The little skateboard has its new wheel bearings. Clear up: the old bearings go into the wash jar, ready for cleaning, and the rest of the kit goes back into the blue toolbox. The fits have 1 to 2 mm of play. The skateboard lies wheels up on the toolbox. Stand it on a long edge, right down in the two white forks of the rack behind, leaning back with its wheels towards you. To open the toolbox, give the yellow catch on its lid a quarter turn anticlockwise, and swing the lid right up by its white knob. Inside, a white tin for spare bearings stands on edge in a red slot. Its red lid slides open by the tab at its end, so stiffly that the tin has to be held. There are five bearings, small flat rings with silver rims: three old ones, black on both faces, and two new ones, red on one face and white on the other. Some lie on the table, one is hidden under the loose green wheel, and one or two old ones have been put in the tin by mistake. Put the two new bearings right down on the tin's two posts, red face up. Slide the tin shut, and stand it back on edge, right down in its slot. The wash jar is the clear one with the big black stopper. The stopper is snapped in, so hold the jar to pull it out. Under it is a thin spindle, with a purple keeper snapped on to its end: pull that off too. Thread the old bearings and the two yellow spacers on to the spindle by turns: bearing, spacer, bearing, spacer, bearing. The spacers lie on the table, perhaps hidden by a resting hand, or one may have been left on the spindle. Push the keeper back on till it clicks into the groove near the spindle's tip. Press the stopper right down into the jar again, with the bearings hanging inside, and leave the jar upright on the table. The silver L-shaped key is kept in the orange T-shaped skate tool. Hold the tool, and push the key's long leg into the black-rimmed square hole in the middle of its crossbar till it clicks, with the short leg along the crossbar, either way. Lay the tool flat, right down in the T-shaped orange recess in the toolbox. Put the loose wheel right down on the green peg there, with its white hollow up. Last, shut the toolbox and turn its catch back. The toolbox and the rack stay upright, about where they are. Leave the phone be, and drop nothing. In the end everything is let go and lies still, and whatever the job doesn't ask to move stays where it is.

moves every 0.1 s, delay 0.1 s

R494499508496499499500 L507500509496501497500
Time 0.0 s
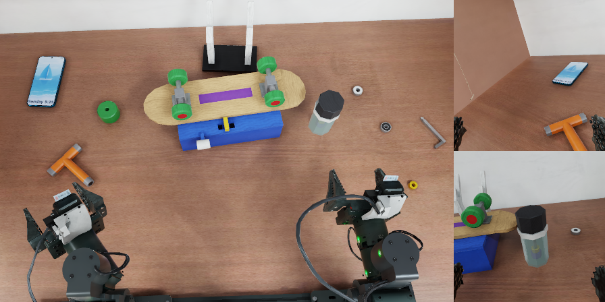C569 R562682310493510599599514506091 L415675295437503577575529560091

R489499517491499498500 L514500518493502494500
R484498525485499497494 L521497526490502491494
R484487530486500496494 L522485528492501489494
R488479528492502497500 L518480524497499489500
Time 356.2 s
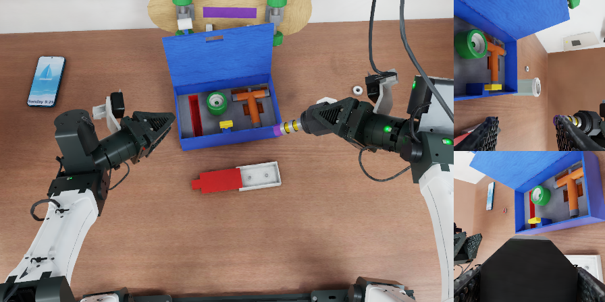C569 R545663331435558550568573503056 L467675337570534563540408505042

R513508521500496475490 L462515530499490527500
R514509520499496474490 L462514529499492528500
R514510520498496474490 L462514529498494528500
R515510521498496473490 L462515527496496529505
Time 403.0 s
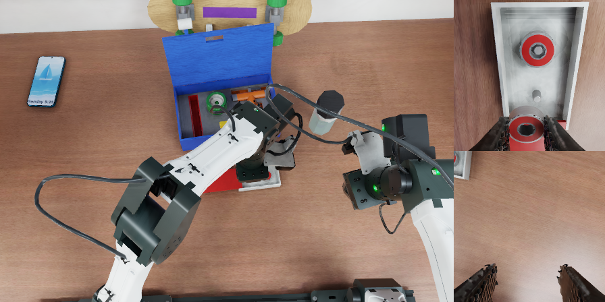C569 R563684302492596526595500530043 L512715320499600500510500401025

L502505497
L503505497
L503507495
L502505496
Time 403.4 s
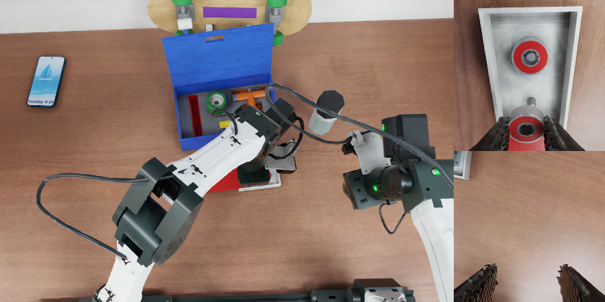C569 R563684302492596526595500530043 L512716319499600500509500400025

L501503498
hold
hold
hold
hold
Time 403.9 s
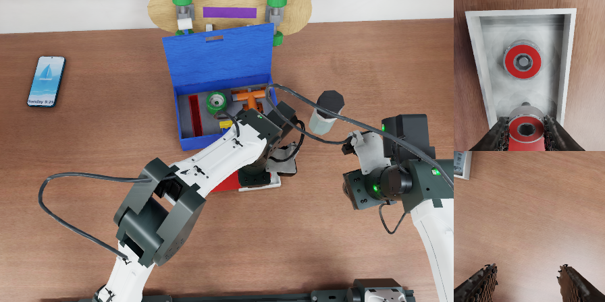C569 R563684302492596526595500530043 L512717318499600500509500400025

L500501501
L500502501
hold
hold
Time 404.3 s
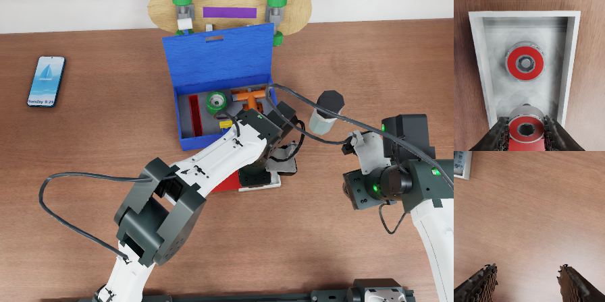C569 R563684302492596526595500530043 L513717318499600500511500401025

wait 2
L499503500499500501490
L498505499
L498507499498500502490
L498506500
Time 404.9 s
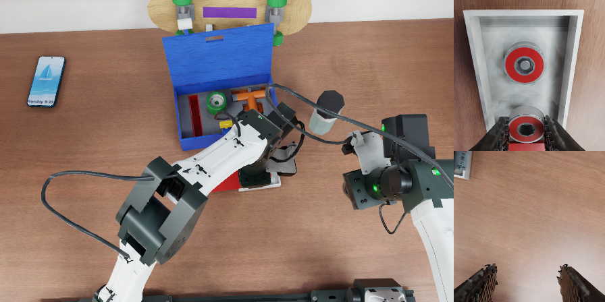C569 R563684302492596526595500530043 L512719318498600499511499401025

L498506500498500501490
L498506499498500501490
L498503500
L499501501
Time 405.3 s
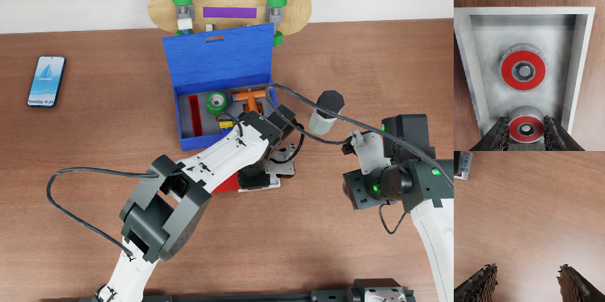C569 R563684302492596526595500530043 L512721318496600497511498401025

L500500500
hold
L500499500
hold
L500499500500500500514
L500499500500500500506
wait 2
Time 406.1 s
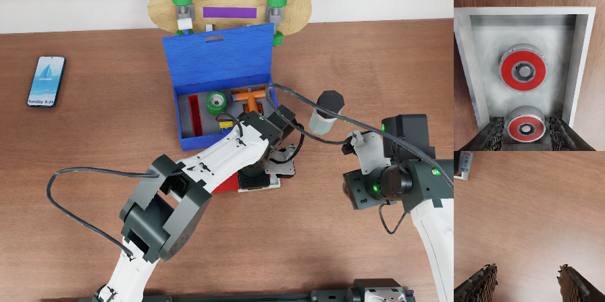C569 R563684302492596526595500530043 L512721318496600497511498401031

hold
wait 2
R496502503501495501500 L505494506502500498500
R492504505502491502500 L510489511504500497500
R485507508503484503509 L508477509503500497500
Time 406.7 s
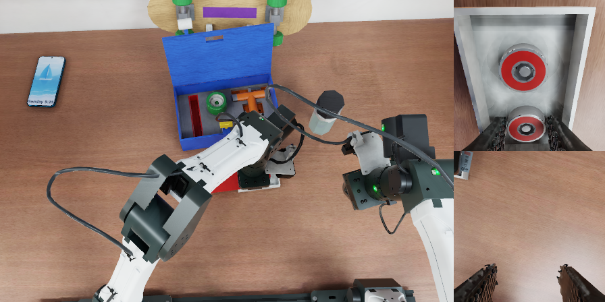C569 R563685302492596526595500532043 L512721318497600498511498401031

R480508510504478505509 L506466507503500498500
R476509511504475506509 L493463506499500492500
R475508510504474507505 L484461509497499485500
R480505507503480506500 L485464508497500484500
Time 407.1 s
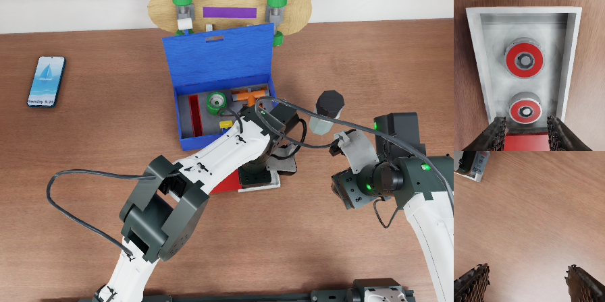C569 R557688305483595526586502551056 L511715319499600495512495401031

R480505507503479506505 L478472504496501480506
R477506509504477507505 L476483498494503477506
R474508510505474507507 L474487494494504473507
R473508509505473508505 L474484497497503470500
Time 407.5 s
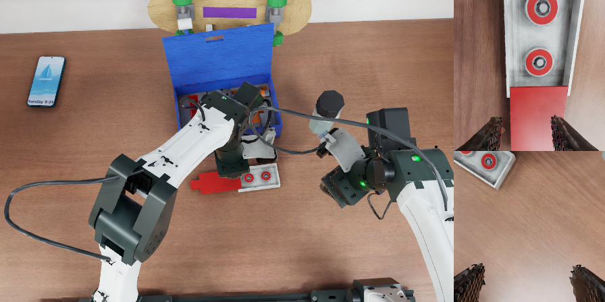C569 R552691308473593524574504568063 L499712320515598488515486402038

R473507509505472508507 L478480494500504468506
R473507510505472508505 L481477492503504467500
R472507510505471509507 L483476491506504467505
R472505512506471509505 L484476491508504467500
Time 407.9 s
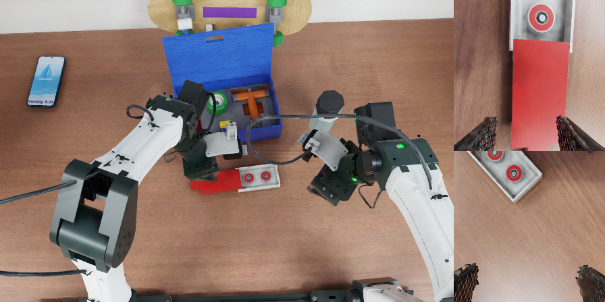C569 R546696310463591517553507584072 L488711319541590488514481403045

R472502514507471509507 L486477491511503468505
R472498517509472510505 L486478491513503469500
R471496519510472511507 L487477489516502470500
R471496519510472511505 L487476490518501471500
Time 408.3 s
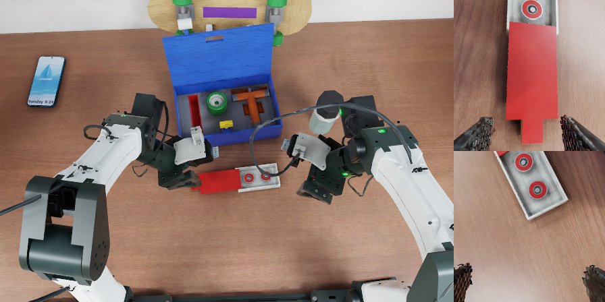C569 R539700313454588506529508595081 L480709317563577496513485402050

R471497519510472511507 L491480490518501475505
R472497519510472511505 L493485492517501478505
R476500516509476510505 L499494495513502484500
R480502513508481508500 L502499497510502488500
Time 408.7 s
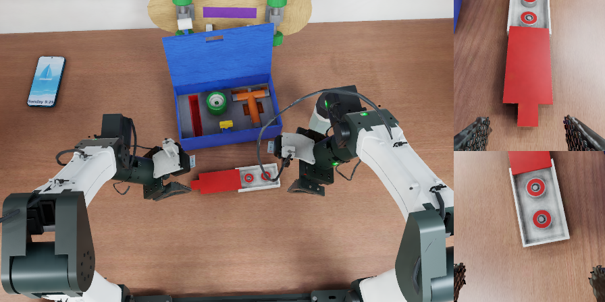C569 R533703317447585497502505600089 L475709314576564507513494401054

R484502511507486507500 L505502499507502492500
R488498511506491506500 L503501498503502493500
R491497511505495506500 L502499498502501494500
R492498511505497505500 L502495499503501495500
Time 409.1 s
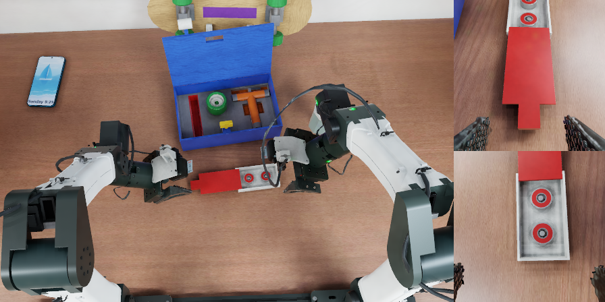C569 R530706317446584493492503600090 L476712314578562508512497401054

R493500510504498505500 L502493499503501495500
R494503507502498504500 L502493499503501495500
R495505504501498504500 L502493499503501495500
R495506503501499504500 L501494499503500496500
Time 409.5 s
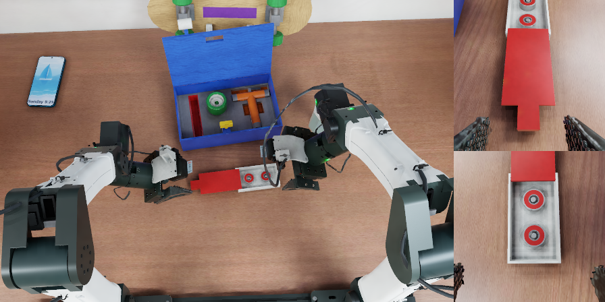C569 R530708319445583495490500600090 L476711314580560508511498401054

R495504501501499504500 L501495500502500497500
R496502500500499503500 L500496501
R496500500499499503500 L500496501
R496500501500499503500 L500497501
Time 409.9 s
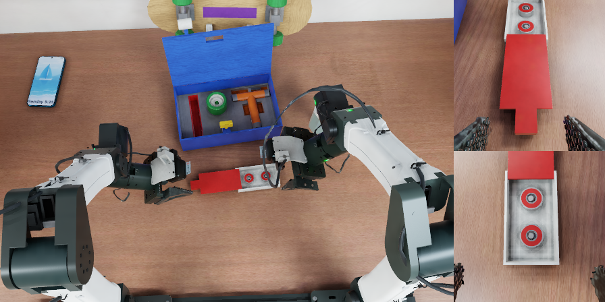C569 R530709319445583495490499600090 L477711313581558508511499401054

R496499501500499503500 L500498501
R496499501500499503500
R496499501500499503500
R497499501
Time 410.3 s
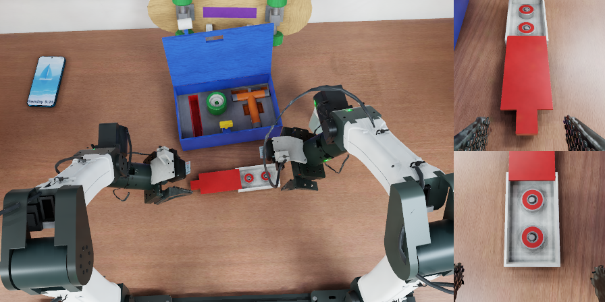C569 R529709319444582495490499599090 L477710313581558509511499401054

R498498502
R499499502
hold
hold
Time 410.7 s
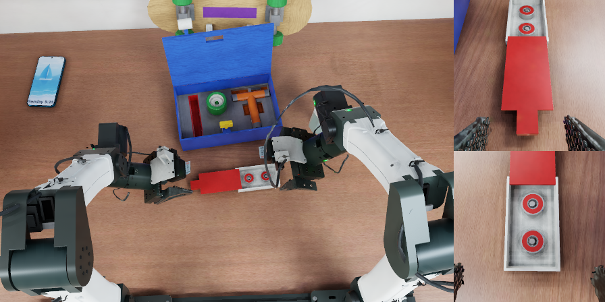C569 R529709319442581494489499599090 L477710313581558509511499401054

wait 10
R498506500 L500506500
R496514499 L501513499
R495521495 L502518497499500501500
R495527488496499499500 L503523494496499501500
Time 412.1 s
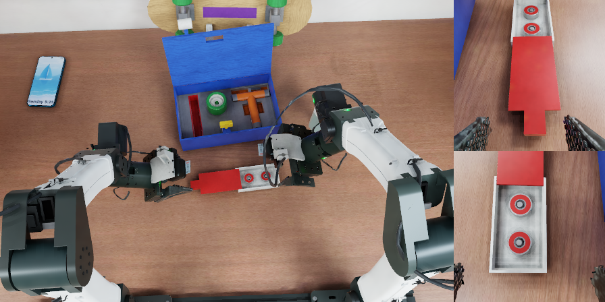C569 R527711323441581498488493599090 L477711315581557512512504401054

R498522485494500499500 L502521494495499501500
R499520486494500499500 L504520493494500501500
R498518489495501499500 L505519494494501501500
R497518489495501499500 L506519494494501501500
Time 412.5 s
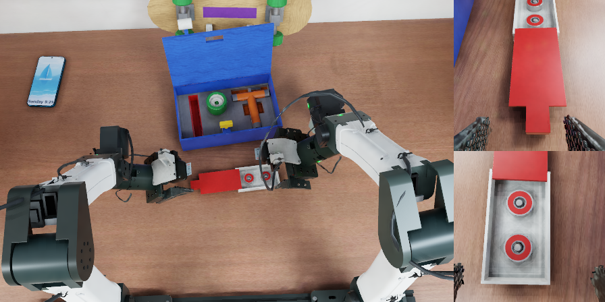C569 R526716322441581498487494599090 L477714315581558513513504401054

R498515487495501499500 L505517494495500501500
R499513488495501499500 L504515494495500501500
R499514488495501499500 L504516493495500500500
R499516488495501499500 L505517494495501500500
